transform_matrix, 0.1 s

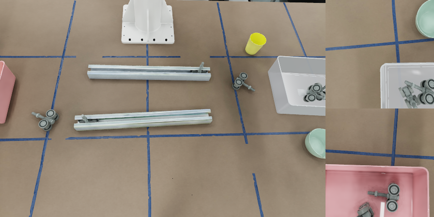R 460 -802 210, 9 6 -99, 7 -100 -5, 87. L 494 846 246, -2 5 -100, -9 -99 -5, 88. Camera 853 -6 814, -42 7 -91, 5 100 5
right matrix: 0.994 0.068 0.085 0.460 0.063 -0.996 0.056 -0.802 0.089 -0.050 -0.995 0.210; gripper: 0.087
left matrix: 0.996 -0.089 -0.018 0.494 -0.088 -0.995 0.052 0.846 -0.022 -0.050 -0.999 0.246; gripper: 0.088

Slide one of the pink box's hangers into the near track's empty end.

right matrix: 0.994 0.090 0.058 0.461 0.089 -0.995 0.034 -0.793 0.061 -0.029 -0.998 0.203; gripper: 0.056
left matrix: 0.996 -0.089 -0.018 0.491 -0.088 -0.995 0.052 0.834 -0.022 -0.050 -0.999 0.244
